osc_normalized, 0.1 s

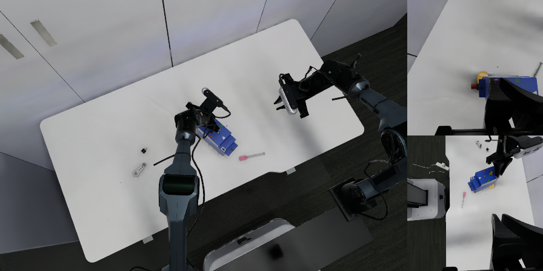R 352 -210 267, 12 45 -88, 99 -2 12, 16. L 455 -12 125, 19 -45 -87, -92 -39 1, 14. Camera 132 192 1229, 23 -13 -96, -43 -90 2

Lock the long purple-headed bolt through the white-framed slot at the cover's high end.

[0.000, 0.000, 0.000, 0.000, 0.000, 0.000, 0.67, -0.002, 0.010, -0.001, -0.015, -0.007, -0.001, 1.00]
